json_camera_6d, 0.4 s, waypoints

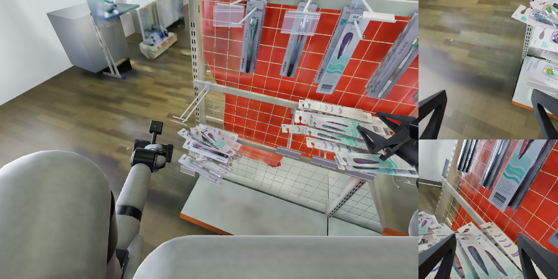R 437 -47 559, -47 -67 57, 81 -58 -1, 62. L -209 37 812, -11 -8 99, 98 17 13, 89. Base. Camera 1305, 0 -69 -72
{"right": {"position": [0.437, -0.047, 0.559], "rotation": [-0.340, -0.457, -0.822, 0.813, -0.583, -0.012], "gripper": 0.062}, "left": {"position": [-0.209, 0.037, 0.812], "rotation": [0.177, -0.982, -0.063, 0.978, 0.168, 0.126], "gripper": 0.089}, "base": [0.000, 0.000, 0.000]}

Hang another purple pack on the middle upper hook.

{"right": {"position": [0.446, -0.012, 0.551], "rotation": [-0.523, -0.546, -0.655, 0.565, -0.797, 0.213], "gripper": 0.063}, "left": {"position": [-0.209, 0.037, 0.812], "rotation": [0.176, -0.982, -0.062, 0.978, 0.167, 0.126], "gripper": 0.089}, "base": [0.000, 0.000, 0.000]}
